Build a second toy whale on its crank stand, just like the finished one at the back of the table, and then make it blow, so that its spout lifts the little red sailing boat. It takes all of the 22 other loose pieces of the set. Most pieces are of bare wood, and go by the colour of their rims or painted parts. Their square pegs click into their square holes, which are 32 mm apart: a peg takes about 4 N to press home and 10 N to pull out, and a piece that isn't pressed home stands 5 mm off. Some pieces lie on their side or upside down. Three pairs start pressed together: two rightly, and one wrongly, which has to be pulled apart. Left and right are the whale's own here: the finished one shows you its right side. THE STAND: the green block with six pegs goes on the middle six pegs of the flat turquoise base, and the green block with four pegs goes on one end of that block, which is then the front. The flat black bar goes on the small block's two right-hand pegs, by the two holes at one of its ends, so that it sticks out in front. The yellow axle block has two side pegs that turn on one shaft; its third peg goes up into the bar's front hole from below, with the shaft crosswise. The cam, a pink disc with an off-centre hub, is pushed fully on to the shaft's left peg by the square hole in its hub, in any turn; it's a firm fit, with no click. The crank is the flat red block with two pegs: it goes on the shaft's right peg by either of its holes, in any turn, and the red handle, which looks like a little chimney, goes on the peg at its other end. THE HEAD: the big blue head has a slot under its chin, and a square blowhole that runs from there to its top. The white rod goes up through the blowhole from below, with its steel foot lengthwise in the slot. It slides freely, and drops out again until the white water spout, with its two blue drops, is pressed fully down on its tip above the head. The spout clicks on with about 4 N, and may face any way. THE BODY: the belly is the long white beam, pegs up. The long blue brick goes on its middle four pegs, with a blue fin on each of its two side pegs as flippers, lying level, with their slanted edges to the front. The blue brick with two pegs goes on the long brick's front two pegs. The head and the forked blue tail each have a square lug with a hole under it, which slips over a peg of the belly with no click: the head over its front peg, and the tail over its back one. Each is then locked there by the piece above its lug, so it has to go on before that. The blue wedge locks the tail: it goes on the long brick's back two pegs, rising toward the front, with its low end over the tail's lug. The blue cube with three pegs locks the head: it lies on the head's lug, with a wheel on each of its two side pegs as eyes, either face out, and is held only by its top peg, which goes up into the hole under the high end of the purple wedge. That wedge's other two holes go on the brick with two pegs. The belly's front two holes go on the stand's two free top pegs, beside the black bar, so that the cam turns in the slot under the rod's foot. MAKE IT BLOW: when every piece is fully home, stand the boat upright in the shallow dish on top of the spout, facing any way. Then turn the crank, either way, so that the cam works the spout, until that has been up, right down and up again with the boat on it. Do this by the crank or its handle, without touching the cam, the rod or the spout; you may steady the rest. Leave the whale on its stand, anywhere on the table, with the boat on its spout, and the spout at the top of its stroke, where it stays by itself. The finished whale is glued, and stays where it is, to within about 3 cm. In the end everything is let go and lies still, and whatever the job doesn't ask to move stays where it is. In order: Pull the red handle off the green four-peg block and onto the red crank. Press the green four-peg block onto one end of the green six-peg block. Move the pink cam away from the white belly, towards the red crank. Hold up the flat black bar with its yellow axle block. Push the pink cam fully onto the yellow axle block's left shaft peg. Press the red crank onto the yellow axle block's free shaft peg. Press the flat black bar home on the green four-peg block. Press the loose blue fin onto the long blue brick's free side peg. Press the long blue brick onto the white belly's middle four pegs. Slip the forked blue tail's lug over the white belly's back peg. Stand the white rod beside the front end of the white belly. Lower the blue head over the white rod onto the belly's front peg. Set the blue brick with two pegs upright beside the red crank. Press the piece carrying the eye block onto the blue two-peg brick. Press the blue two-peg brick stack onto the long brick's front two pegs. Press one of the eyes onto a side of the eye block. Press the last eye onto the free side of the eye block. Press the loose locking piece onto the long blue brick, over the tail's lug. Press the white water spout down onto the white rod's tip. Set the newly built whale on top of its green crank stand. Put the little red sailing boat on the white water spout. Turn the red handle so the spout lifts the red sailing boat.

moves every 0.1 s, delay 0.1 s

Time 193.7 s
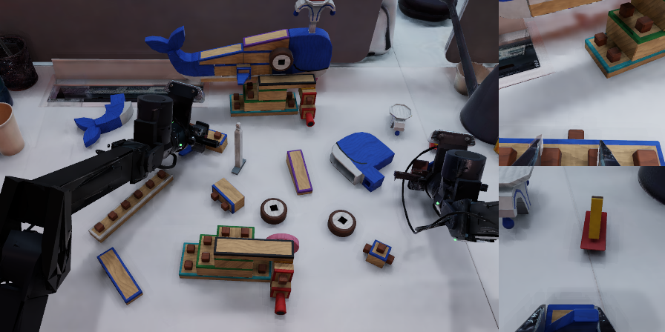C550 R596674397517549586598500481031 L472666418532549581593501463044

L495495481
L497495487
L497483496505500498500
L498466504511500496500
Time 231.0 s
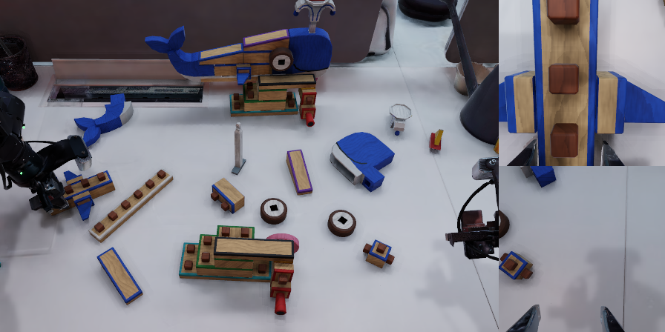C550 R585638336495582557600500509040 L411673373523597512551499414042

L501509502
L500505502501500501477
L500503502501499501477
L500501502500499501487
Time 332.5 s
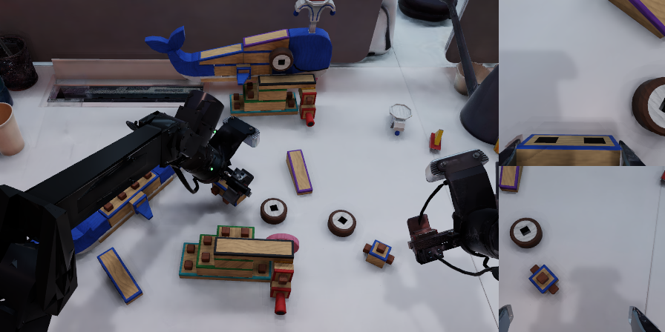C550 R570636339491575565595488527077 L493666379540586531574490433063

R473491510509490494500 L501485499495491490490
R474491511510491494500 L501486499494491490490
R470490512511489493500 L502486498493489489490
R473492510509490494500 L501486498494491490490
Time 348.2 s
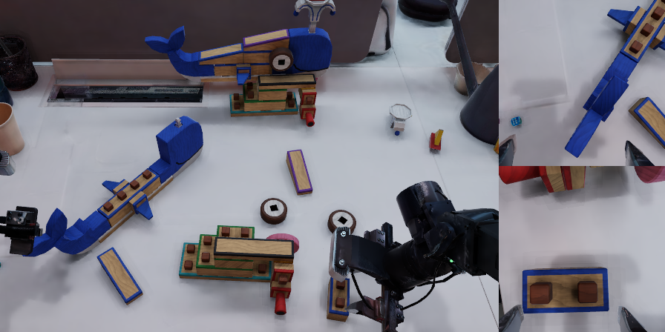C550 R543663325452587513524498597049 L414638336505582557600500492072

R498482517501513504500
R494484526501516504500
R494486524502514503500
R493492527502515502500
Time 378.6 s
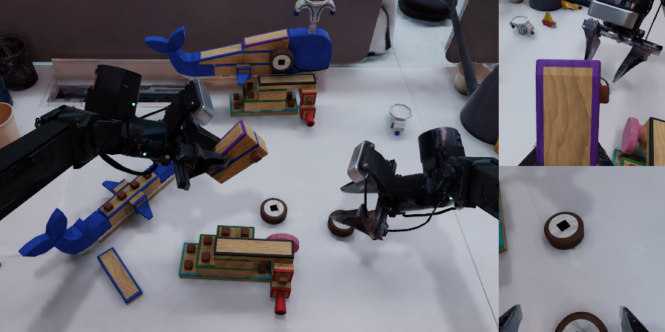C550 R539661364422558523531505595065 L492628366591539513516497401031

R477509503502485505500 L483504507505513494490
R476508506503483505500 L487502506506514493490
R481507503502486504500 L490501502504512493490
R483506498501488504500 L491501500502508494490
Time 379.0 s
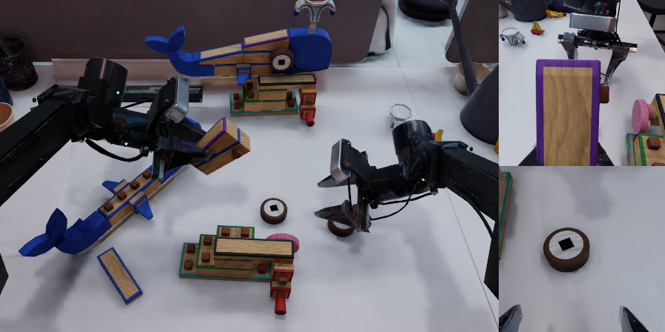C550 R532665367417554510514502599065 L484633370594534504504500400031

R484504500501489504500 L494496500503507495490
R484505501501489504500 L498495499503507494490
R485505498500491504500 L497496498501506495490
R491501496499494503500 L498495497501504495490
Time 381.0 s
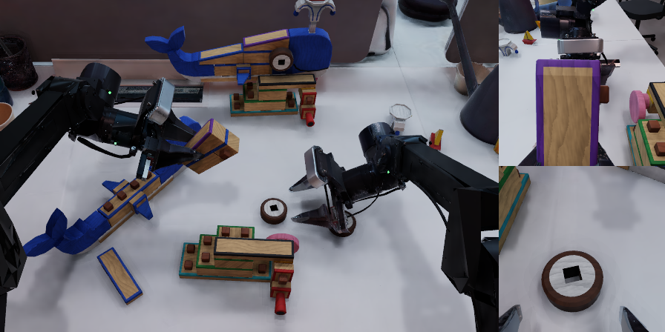C550 R522669368413550499498500600065 L482633371596529498496504400031

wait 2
R492504500
R482509500
R479511501
R482511502
R489511503
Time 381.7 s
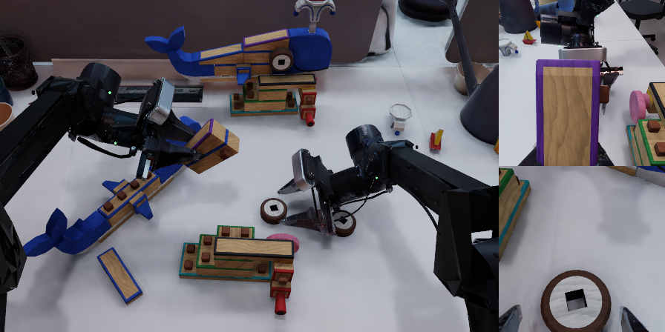C550 R515671368413548498497499600065 L482633371596529498496504400031

R493512502
R496512502
R498511502
R501509502499500498474
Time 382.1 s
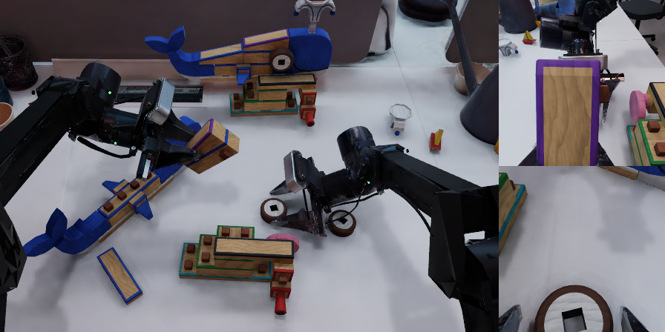C550 R513672368412548498498500600065 L482633371596529498496504400031

R502508502500500498474
R502508502500501498484
R502508502500501498489
R502507501500501498489
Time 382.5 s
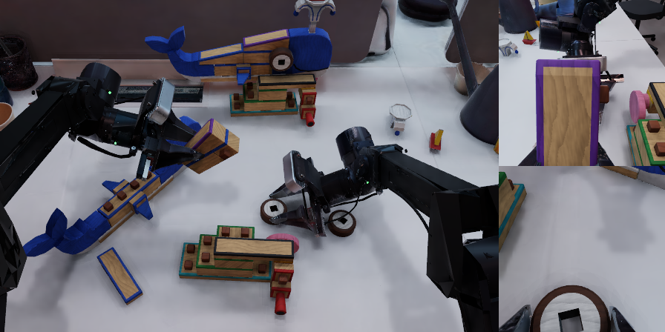C550 R513672368412548498497500600051 L482633371596529498496504400031

R502507501500501498489
R502495501 L509500500
R502484500 L518499500
R502476497507498496490 L525499501
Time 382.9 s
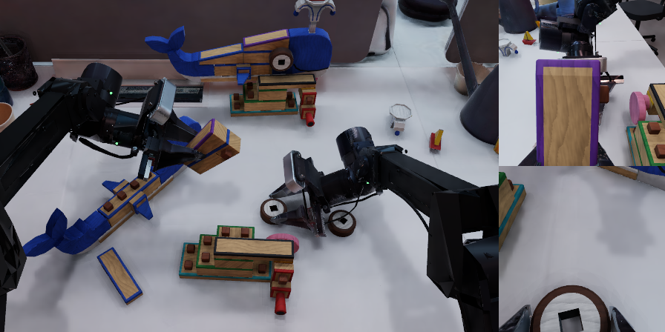C550 R513672368413549498498500600051 L485632371596528497496504400031

R501468495514496496490 L525500502
R499464493520494498490 L520501504
R498466491522493498490 L516502505500498501490
R499468490522492498490 L508502504
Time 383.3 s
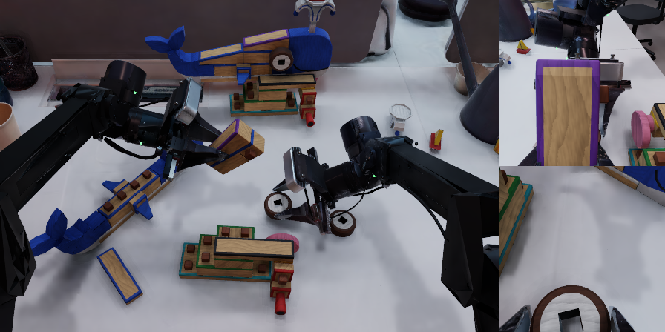C550 R514664365417555504493483598051 L494632370596527496495504400031

R499468491523492498490 L502503504
R499467489523493498490 L499503504501498502490
R499467489523493497490 L498503504501498502490
R498467489523493497490 L498503504501498502490
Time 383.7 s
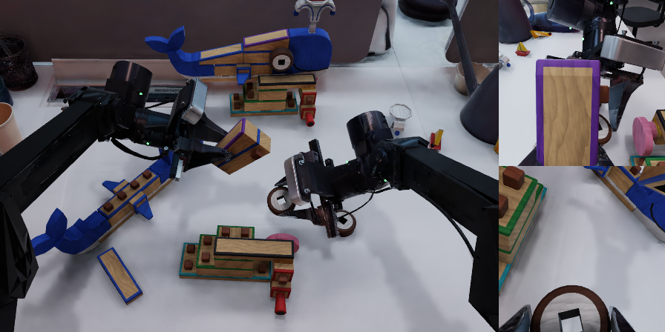C550 R515655361419558511483459590051 L495632371596526496495503400031

R499469488523493498490 L498502504501498502490
R499469488523493498490 L498502503
R499469488523494497490 L499501502
R499468488523494497490
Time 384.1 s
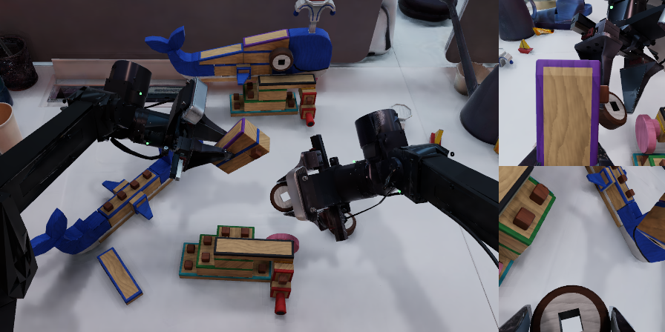C550 R516647357422558521474438574051 L494632371596528498496504400031

R499467488523494497490
R499468488523494497490
R498468487523494497490
R496468488523494497490
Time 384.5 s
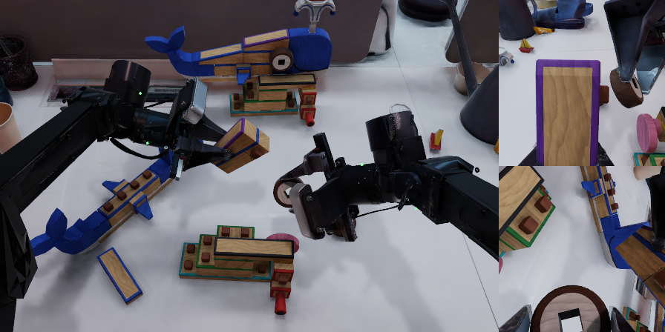C550 R517638352423556531466423554051 L494632371596528498497504400031

R494467489523495497490
R486472494524496497490
R480477498524496497490
R476487505523496496490
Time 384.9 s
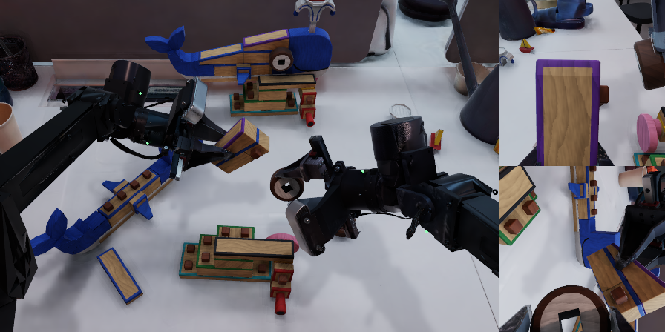C550 R513630349425551542459414531051 L494632371596528498497504400031

R477492510523497497490
R484494509516498499490
R488495511514498499490
R489494512514498499490
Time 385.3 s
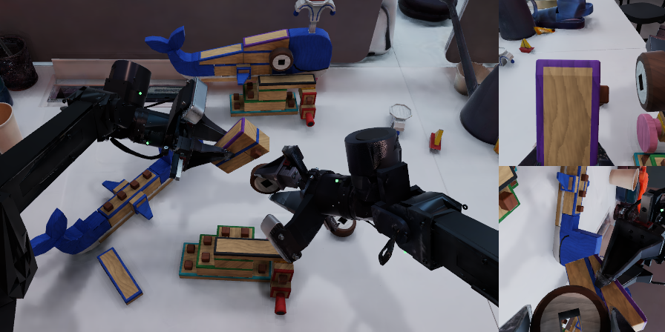C550 R507631352426546550454412513051 L494632371596528498497504400031

R488494511514498499490
R490494509512498499490
R493492508508498500490
R495492508505498501490
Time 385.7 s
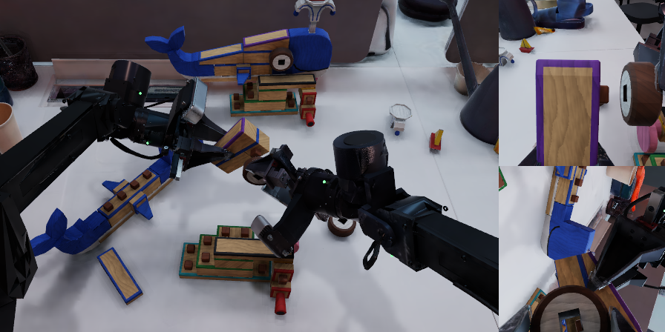C550 R504632356427542554451413502051 L494632371596528498497504400031

R496490508503499502490
R497489509503499502490
R498489509503498502490
R498490506503498502490
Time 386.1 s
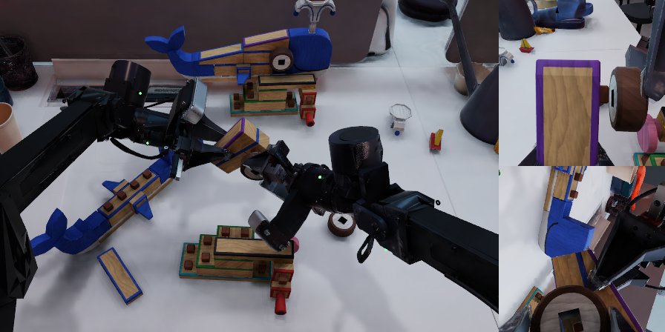C550 R504632359427542555451413501051 L494632371596528498497504400031

R497491501502498502490
R497491500503499502490
R498491500503499502490
R498490501503499502490
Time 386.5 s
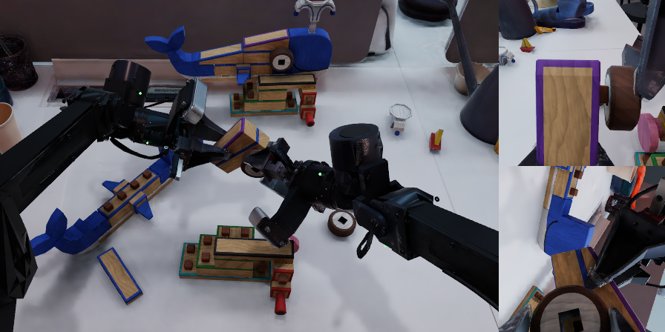C550 R504632359427541555451413501051 L494632372596528498497504400031

R498491501502499502490
R498491501502499502490
R498492500
R499494500
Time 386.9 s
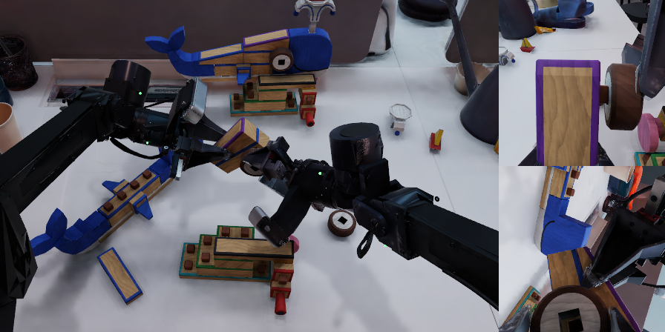C550 R503631359426540554452412500051 L494632372596528498497504400031

R500496500
R500497500
hold
hold
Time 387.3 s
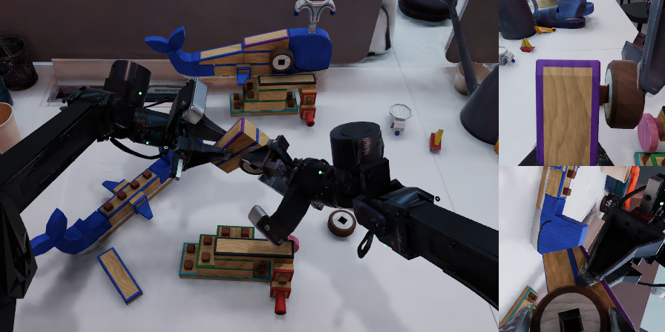C550 R503630359426539554453412499051 L494632372596528498497504400031

R500500498
R500500496
R500502493500499499490
R499505491499498498490
R499508490498498497490
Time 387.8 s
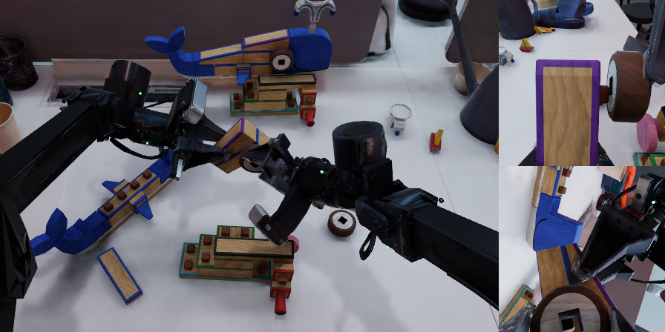C550 R503628358426538555453412498051 L494632372596528498497504400031

R499508494498498497490
R500508499498499498490
R500508501
R500507502
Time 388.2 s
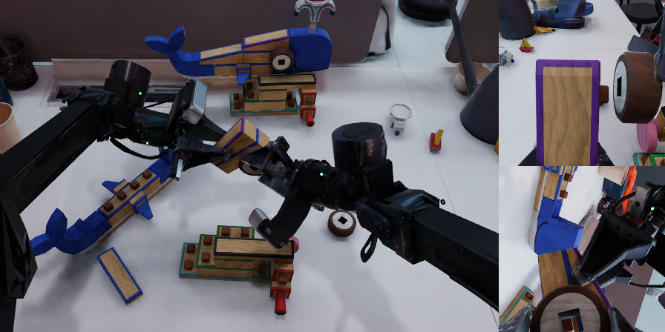C550 R503628358425539554452412497051 L494632371596528498497504400031

R500508501
R500508499
R499508498
R499508498
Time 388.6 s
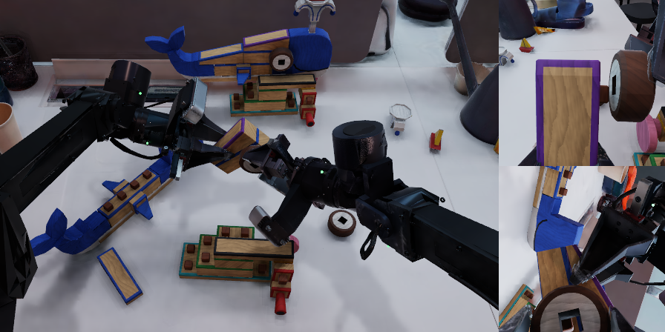C550 R503629358426539555452412498051 L494632371596528498497504400031

R499507498
R499504498
R500502499
hold
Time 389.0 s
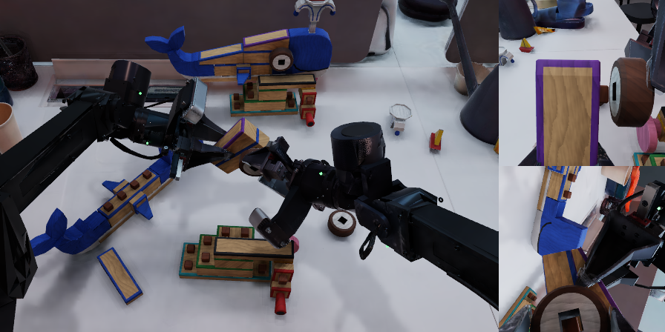C550 R503630358426540553451413498051 L494632371596528498497504400031

hold
hold
R500501501499500499490
R500502502
R500501503
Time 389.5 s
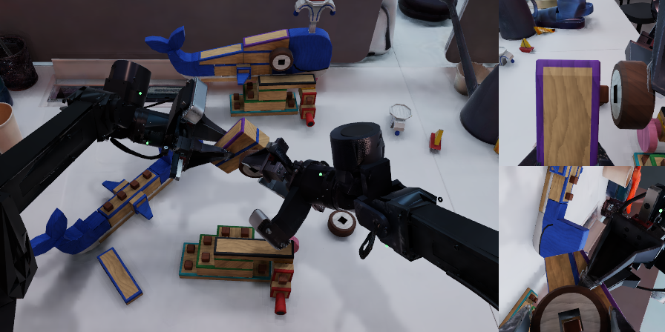C550 R503631358426542553451413499051 L494632372596528498497504400031

R501498504
R501497504
R500497503
R500498503
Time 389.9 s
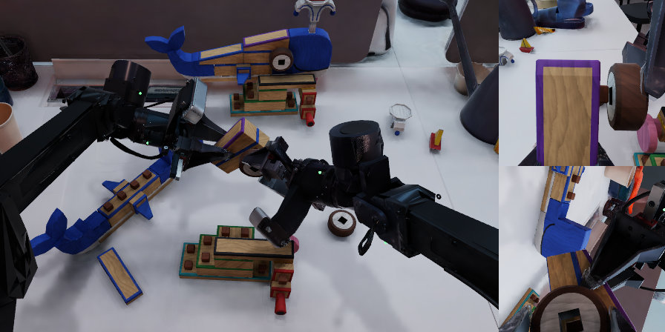C550 R503631359426542553451413499051 L494632372596528498497504400031

R500498504
R500498504
R500497504
R501497505
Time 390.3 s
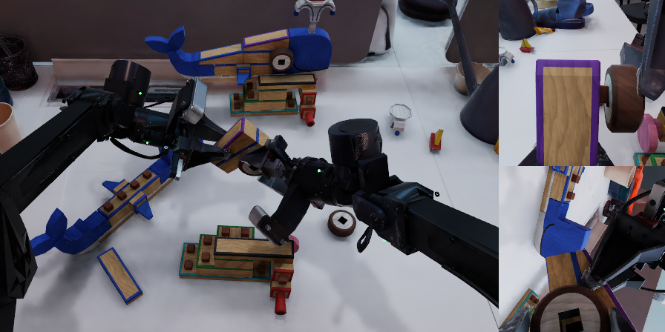C550 R503631359425542552451413499051 L494632372596528498497504400031

R501497506
R502497506
R502497505
R502497505
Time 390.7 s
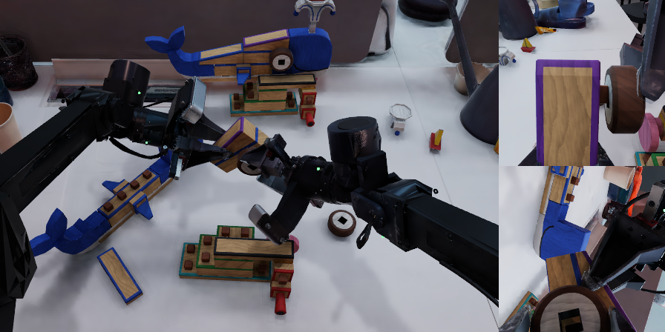C550 R502631360425542551451413499051 L494632372596528498497504400031

R503497505
R503497505
R502497505
R502497504
R502497504
R502497504
R502497504
R502497503
R502497503
R502498503
R502498503
R502498503
R502498503
R502498503
R502498503
R501498502
R501498502
R501499502
R501499502
R501498502
R501498502
R501498502
R500500500500500500490
R499502498499499500490
R498502496
R498502494
R499501491
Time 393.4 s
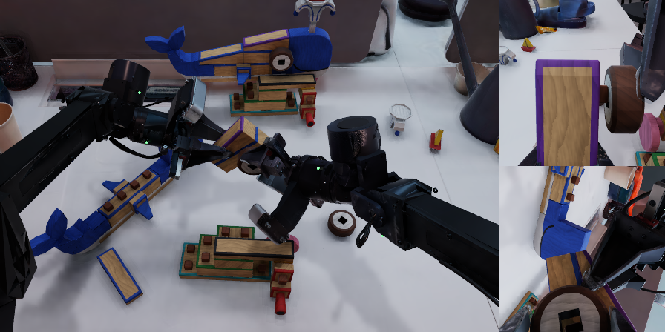C550 R502631360425542551451413499051 L494632372596528499497504400031

R500501489
R500500487500499500490
R498501486 L498500502
R498501486 L497501503
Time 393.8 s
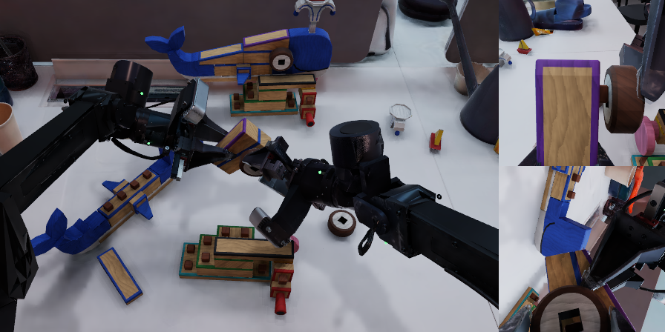C550 R503630358427541554450413498051 L495632371596527496495503400031

R497503490498497501490 L496502504
R495505492497496501490 L496502505
R495506492496496501490 L495503507501497503490
R495506493496496501490 L496503506501498503490
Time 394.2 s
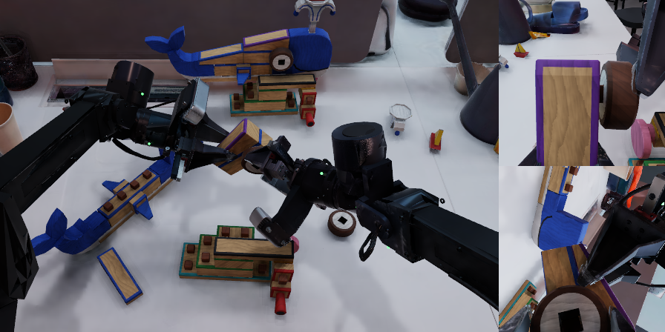C550 R504629359428540556450413497051 L496631370596526496495503400031

R495506492495495500490 L498504504501498502490
R495508490495495500490 L498505503
R495508489495495500490 L498505503
R495506489496495501490 L498502503
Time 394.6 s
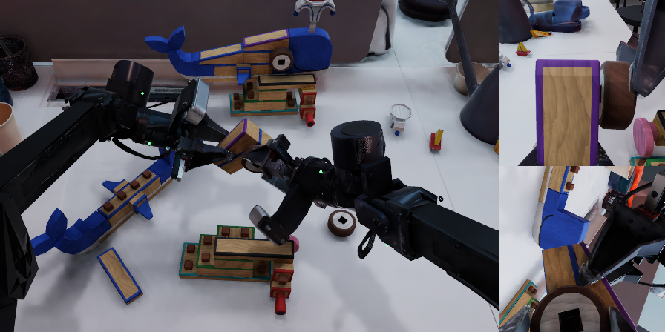C550 R504630359428540556450414498051 L496632370596527496495504400031

R495506489496495501490 L498502503
R495505490496495501490 L498502503
R495505491496496501490 L498502503
R496504493497497500490
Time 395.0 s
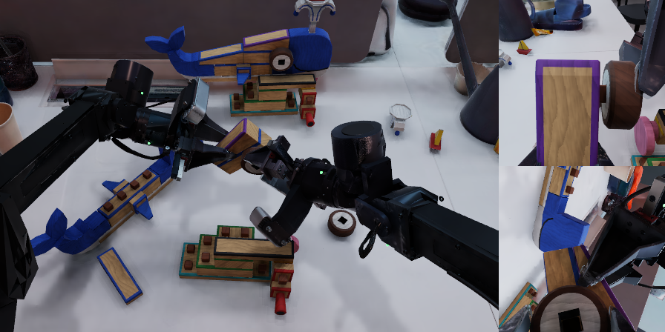C550 R504630359427541555450413498051 L494633372596529498497504400031

R496504493498498500490 L502498498
R496503494 L505496496
R497502496 L505496496
R498501498 L503496497
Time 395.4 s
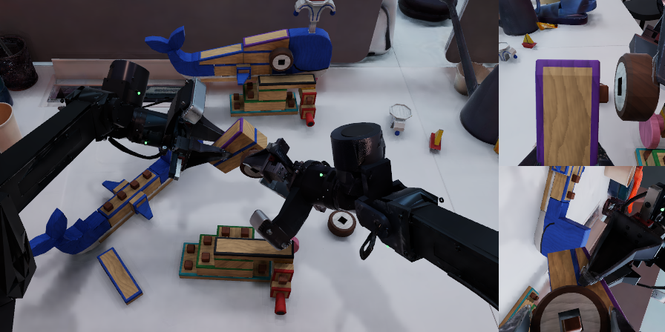C550 R503630357426541553450413498051 L494633372596529499498504400031

L501497498
L501498499
hold
hold
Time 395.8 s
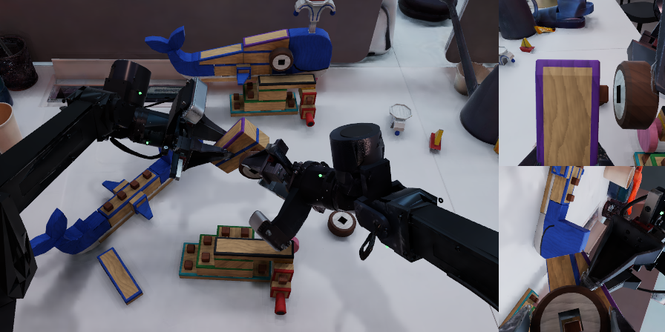C550 R503631357426541553450413499051 L494632372596528498497504400031

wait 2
R501500503
R501500505
R501499506
R501499506
R500500505
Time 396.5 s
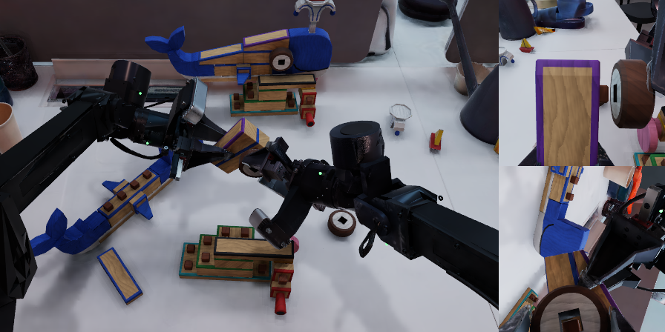C550 R503630358426542553451413499051 L494632371596528498497504400031

R500501504
R500501504
R500500505
R500500505
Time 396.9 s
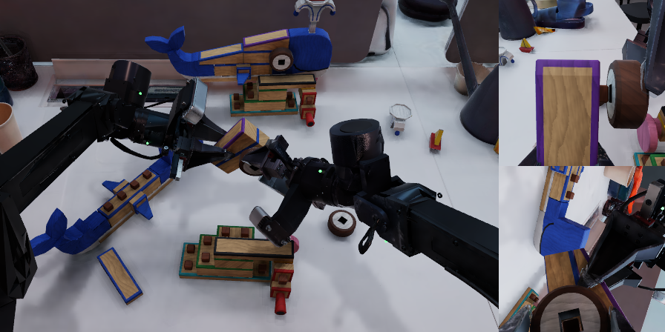C550 R503630359426542553451413499051 L494632371596528498497504400031

R501500505
R501501506
R500500507
R500500506
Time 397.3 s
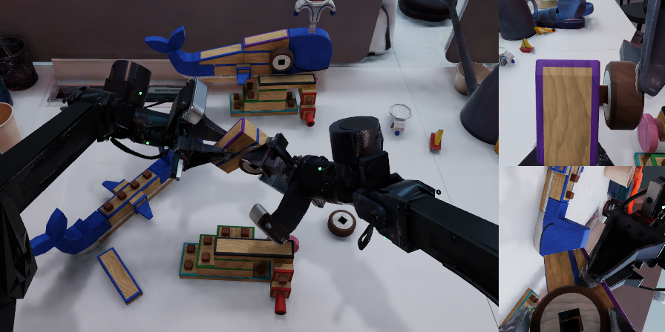C550 R503630360426542552451413500051 L494632372596528498497504400031

R501500504
R501500503
R501500503
R500500503
R500500502
